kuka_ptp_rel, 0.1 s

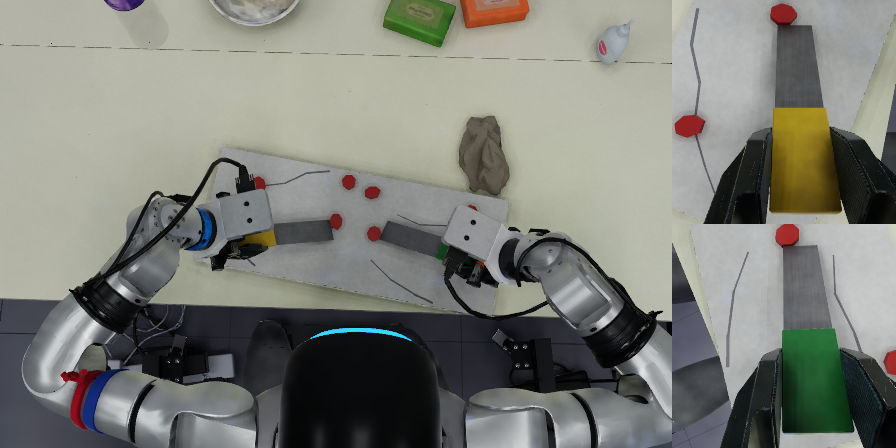R joints -19 -72 12 -38 43 57 40, 210 -134 76, 21 51 -83, 91 -42 -2, 31. L joints -32 75 -23 -28 -31 48 -60, 232 125 79, 9 -55 -83, -98 -21 3, 31. Camera 76 23 921, 20 0 -98, 0 -100 0

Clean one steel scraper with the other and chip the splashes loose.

R: PTP_REL {A1 -1.73, A2 1.32, A3 0.90, A4 -0.49, A5 0.53, A6 2.03, A7 -1.18}
R: GRIP(0.0)
L: PTP_REL {A1 -0.96, A2 -0.96, A3 -0.61, A4 -0.82, A5 -0.05, A6 1.66, A7 0.73}
L: GRIP(0.0)
